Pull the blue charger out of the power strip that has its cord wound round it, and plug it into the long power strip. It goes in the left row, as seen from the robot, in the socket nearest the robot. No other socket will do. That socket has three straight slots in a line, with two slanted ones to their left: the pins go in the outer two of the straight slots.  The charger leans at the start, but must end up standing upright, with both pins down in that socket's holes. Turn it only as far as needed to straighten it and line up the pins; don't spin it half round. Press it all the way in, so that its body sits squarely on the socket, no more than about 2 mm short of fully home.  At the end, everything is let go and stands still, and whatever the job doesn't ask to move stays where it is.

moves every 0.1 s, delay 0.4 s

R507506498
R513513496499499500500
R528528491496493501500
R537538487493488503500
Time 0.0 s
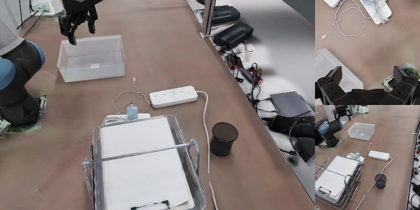C546 R432611436498600500449499414085

R546550483488480505468
R547554482485475506468
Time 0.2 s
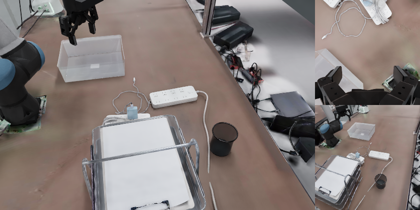C546 R434613435498600500449499414085

R546558481482471506471
R544559480482470506487
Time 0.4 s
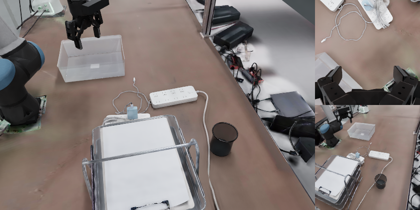C546 R440618433498600496455495411085

R536561479485475505500
R531562479488480505500
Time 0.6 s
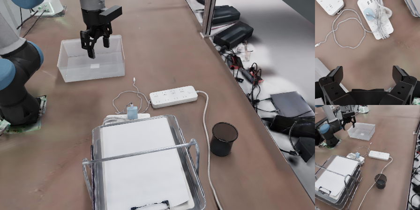C546 R449627430497599486469486406066

R520556481494489503500
R513549484497494502500
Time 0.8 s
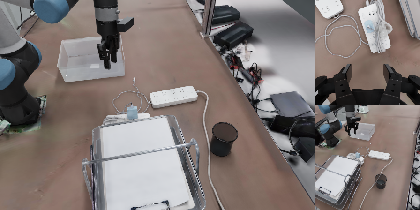C546 R458637427498597474487474404053

R503535488
R500527492
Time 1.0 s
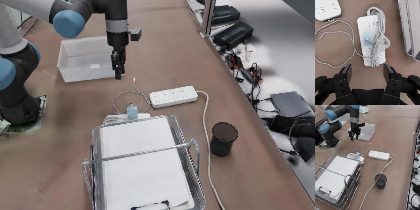C546 R465648423500594466500466406053

R497514496
R497508498
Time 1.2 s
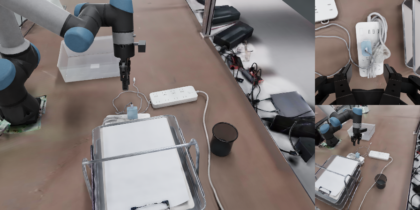C546 R468656420501593464505464407053

R497503500
R497503500
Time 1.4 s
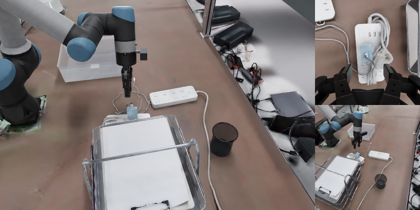C546 R469661419501593464505464407053

R497503500
R498502500
